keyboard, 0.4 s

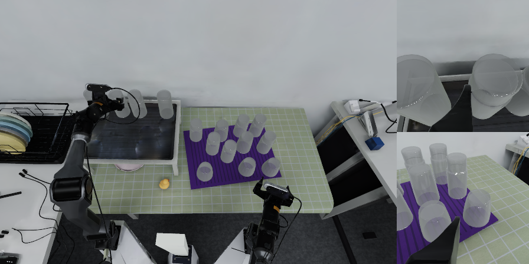R 335 907 300, 34 39 85, 93 0 -38, 100. L -354 775 631, 10 57 82, 99 0 -12, 68. Camera 1084, 2 86 52, 100 -2 0

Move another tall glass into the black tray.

R> d11 w81 q4 x12 L> d75 r23 s48 i1 e6 z9
